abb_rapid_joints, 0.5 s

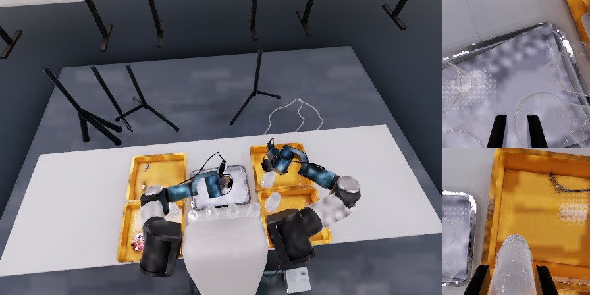R joints -51 -79 37 -118 -61 70 -41, 394 -280 216, 34 3 -94, 9 -100 1, 46. L joints -67 33 -64 -102 27 72 23, 374 -24 120, 42 -23 -88, -32 -94 10, 19. Camera -145 6 1334, 52 -2 -85, -9 -100 -2
T_ROB_R: MoveAbsJ [-51.1,-79.2,36.9,-117.6,-61.0,70.0,-41.4], vmax, fine, tool0;
T_ROB_R: g_MoveTo 45.8;
T_ROB_L: MoveAbsJ [-67.4,32.5,-64.3,-101.7,27.3,72.3,23.4], vmax, fine, tool0;
T_ROB_L: g_MoveTo 19.3;

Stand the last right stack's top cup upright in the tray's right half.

T_ROB_R: MoveAbsJ [-52.2,-81.0,35.2,-118.8,-63.6,71.5,-41.5], vmax, fine, tool0;
T_ROB_R: g_MoveTo 42.7;
T_ROB_L: MoveAbsJ [-68.5,33.3,-62.9,-104.3,29.0,75.0,23.5], vmax, fine, tool0;
T_ROB_L: g_MoveTo 19.7;
